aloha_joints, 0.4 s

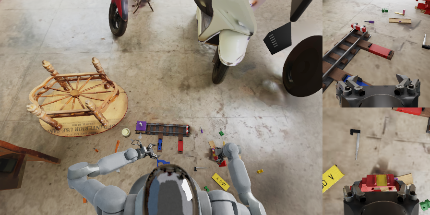R joints -70 47 31 99 -48 0 -81, 328 -407 177, 8 4 -100, 99 10 9, 73. L joints 24 -39 58 -92 -41 8 8, 380 52 151, 30 -64 -70, -90 -43 0, 89. Camera 46 17 1541, 47 1 -88, 0 -100 -1
[0.416, -0.672, 1.014, -1.611, -0.720, 0.146, 0.135, 0.92, -1.230, 0.819, 0.549, 1.733, -0.832, 0.008, -1.410, 0.76]

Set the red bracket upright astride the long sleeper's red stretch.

[0.417, -0.672, 1.015, -1.611, -0.720, 0.145, 0.135, 0.92, -1.098, 0.800, 0.430, 1.657, -0.686, -0.035, -1.401, 0.33]
